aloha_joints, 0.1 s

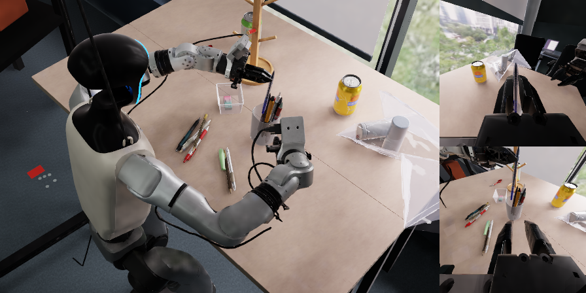R joints -47 -71 24 12 56 23 55, 349 -148 169, 45 80 -41, 87 -49 -2, 20. L joints -68 39 -36 17 -66 25 -16, 420 -4 217, 59 -80 -11, -78 -60 14, 7. Camera -222 -687 1069, 37 52 -77, 81 -58 0
[-1.183, 0.684, -0.623, 0.303, -1.144, 0.442, -0.282, 0.09, -0.829, -1.231, 0.415, 0.201, 0.972, 0.397, 0.969, 0.25]

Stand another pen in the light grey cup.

[-1.095, 0.650, -0.667, 0.328, -1.062, 0.321, -0.321, 0.03, -0.829, -1.231, 0.415, 0.201, 0.972, 0.397, 0.969, 0.25]
